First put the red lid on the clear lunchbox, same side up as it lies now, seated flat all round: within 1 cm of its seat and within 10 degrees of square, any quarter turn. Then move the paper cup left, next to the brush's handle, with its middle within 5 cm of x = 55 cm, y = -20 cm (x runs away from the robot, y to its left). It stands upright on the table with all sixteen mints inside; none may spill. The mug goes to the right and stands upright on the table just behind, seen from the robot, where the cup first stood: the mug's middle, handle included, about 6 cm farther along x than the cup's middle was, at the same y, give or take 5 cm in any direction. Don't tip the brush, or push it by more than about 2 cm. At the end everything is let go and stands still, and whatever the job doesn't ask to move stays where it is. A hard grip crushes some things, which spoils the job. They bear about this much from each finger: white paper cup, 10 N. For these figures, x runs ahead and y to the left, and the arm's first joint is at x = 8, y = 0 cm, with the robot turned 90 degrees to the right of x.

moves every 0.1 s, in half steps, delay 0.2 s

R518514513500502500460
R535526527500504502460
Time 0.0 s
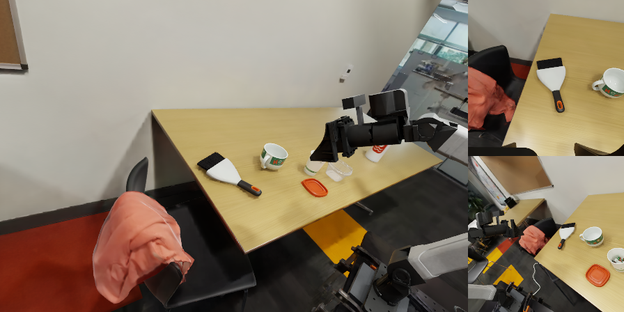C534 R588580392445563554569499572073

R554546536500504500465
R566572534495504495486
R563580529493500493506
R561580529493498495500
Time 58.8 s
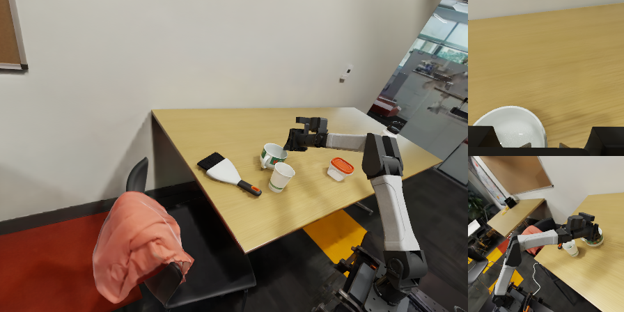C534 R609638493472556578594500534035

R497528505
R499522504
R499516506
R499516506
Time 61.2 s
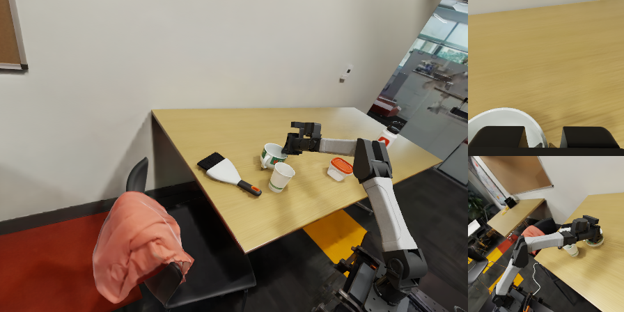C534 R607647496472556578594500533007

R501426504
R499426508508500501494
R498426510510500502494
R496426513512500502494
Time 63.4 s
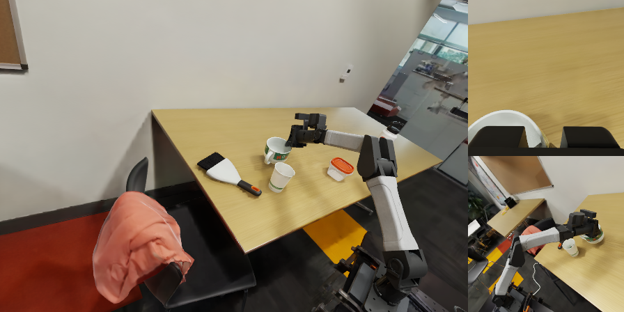C534 R608636496473556579594499533007

R502510500
R527510506496508501494
R554510512496514503494
R577510516497520505494
R603510525495526505494
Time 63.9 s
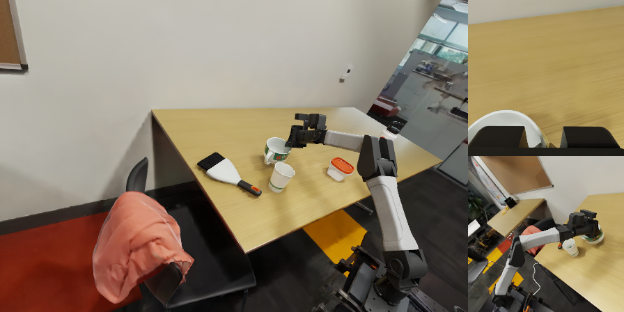C534 R608636496473556578595500532007

R611510525495528505494
R611510525497528505494
R602504531499528504494
R592504530499528504494
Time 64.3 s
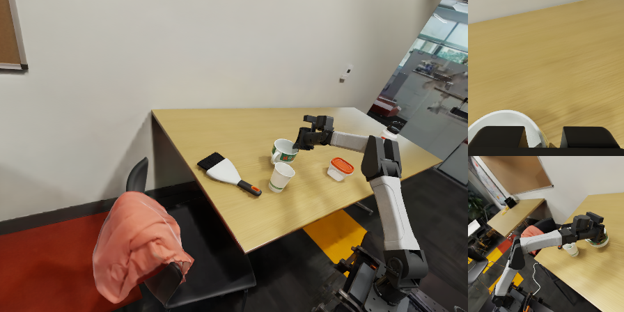C534 R621637498480558579597504522007

R590506535501528504494
R596514534499530506494
R599524527497528505494
R605530526497530505494
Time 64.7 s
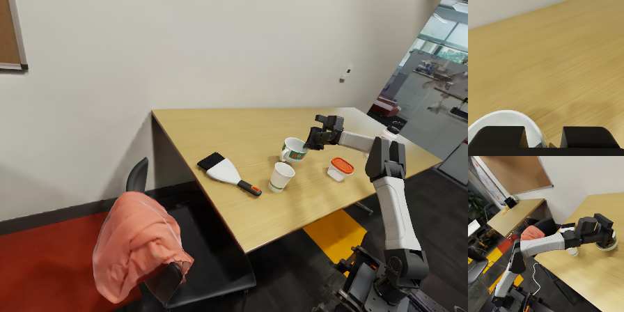C534 R634635502488557581599507510007

R603530525497528505494
R590526522497526505494
R561522517498520502494
R547526515500516502494
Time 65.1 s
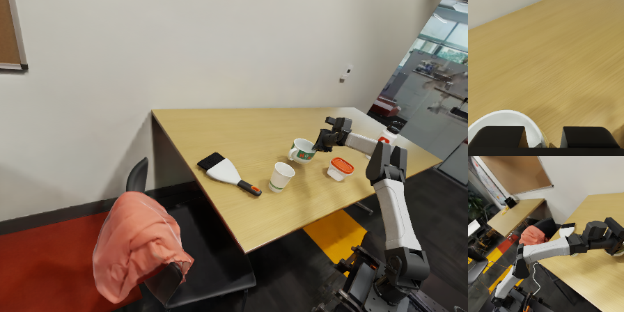C534 R648636505496558581599510498007

R537530515500512502494
R534536513500510502494
R534542509498508500494
R533544507498508498494
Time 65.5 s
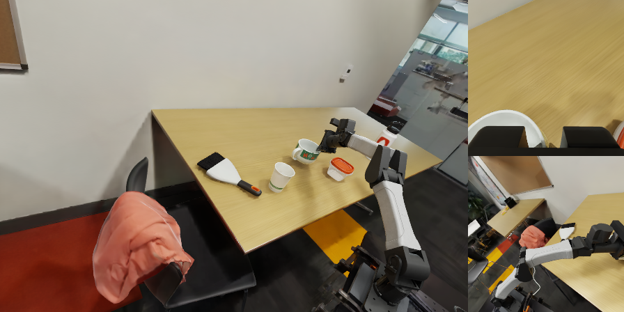C534 R653637507500558582599512492007

R531540507500508498494
R526532508500506498494
R523530507500506498494
R521534507
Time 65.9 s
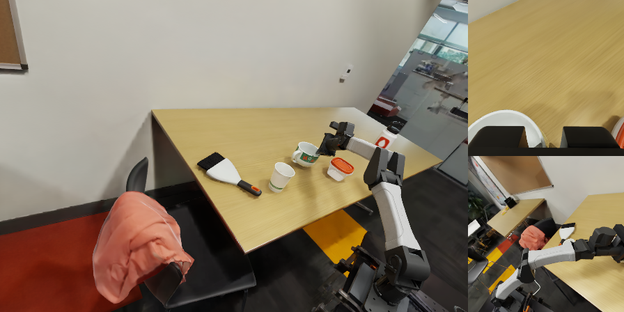C534 R655641507501559581599512490007

R521538505
R523534507
R523530505
R523526505
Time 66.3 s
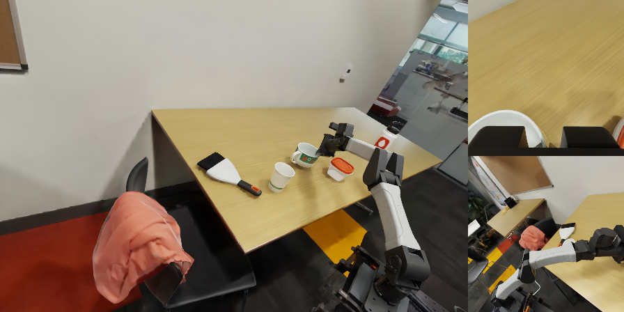C534 R655642507501559581599512490007

R523526505
R523524505
R523526505
R521522503
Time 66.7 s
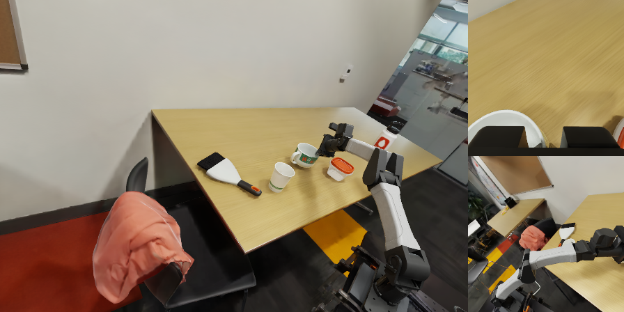C534 R655643507501558581599512490007

R516512502
R507498505
R501496504
R496498501
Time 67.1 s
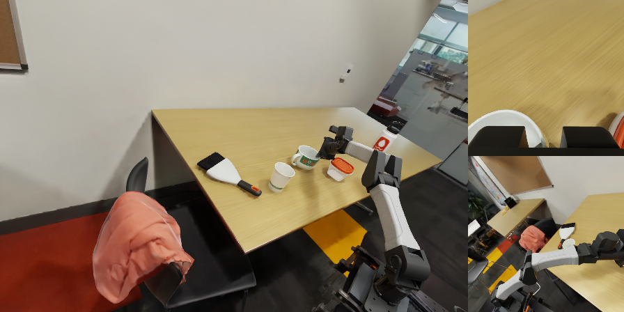C534 R658646507504559581599511487007

R494498499
R494498499
R494498499
R494498499
R494498499
R496498499
R496498499
hold
R498498498500498500528
R498498498500498500528
R500500498500500500524
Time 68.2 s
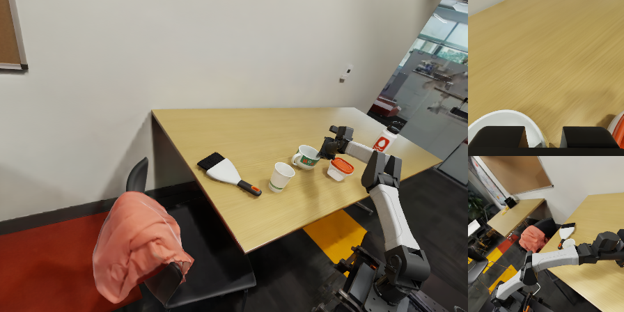C534 R658646508504558581599511487009

R499506492
R501506492
R501506492
R501506494
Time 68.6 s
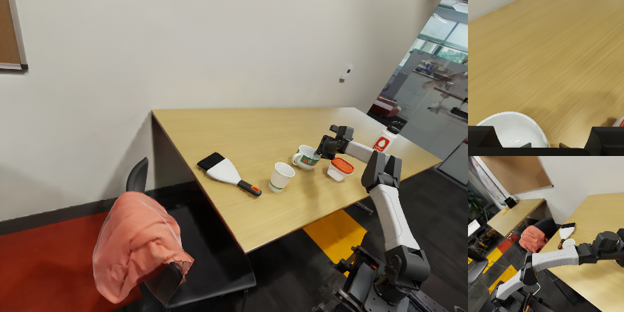C534 R658645509504557582599512487035

R501506496
R500486500504500499500
R495468507508500499500
R495444509512500498500
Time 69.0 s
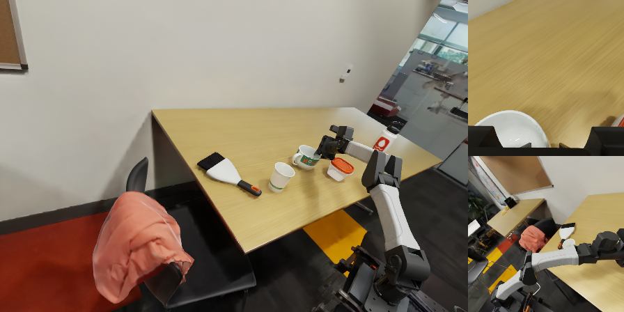C534 R658645508504557582599512487035

R497426509514502498500
R494424489511500494500
R491432471507500493500
R488456449502500488500
